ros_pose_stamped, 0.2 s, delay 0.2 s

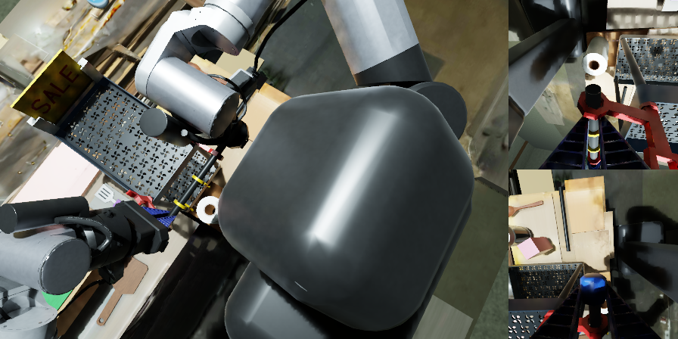R 261 -120 317, -4 -23 -97, -99 10 2, 32. L 277 102 309, -19 -30 -93, 98 -7 -18, 14. Camera 113 25 950, 10 -16 -98, -86 -51 0
right_pose: {position: {x: 0.2608, y: -0.1196, z: 0.3168}, orientation: {x: 0.667, y: -0.736, z: 0.074, w: 0.093}}
right_gripper: {position: 0.0322}
left_pose: {position: {x: 0.2768, y: 0.1018, z: 0.3087}, orientation: {x: 0.709, y: 0.682, z: -0.175, w: 0.044}}
left_gripper: {position: 0.0142}

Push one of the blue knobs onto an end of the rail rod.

right_pose: {position: {x: 0.2604, y: -0.1223, z: 0.3181}, orientation: {x: 0.666, y: -0.736, z: 0.076, w: 0.095}}
right_gripper: {position: 0.0000}
left_pose: {position: {x: 0.2777, y: 0.1033, z: 0.3083}, orientation: {x: 0.709, y: 0.683, z: -0.173, w: 0.043}}
left_gripper: {position: 0.0000}
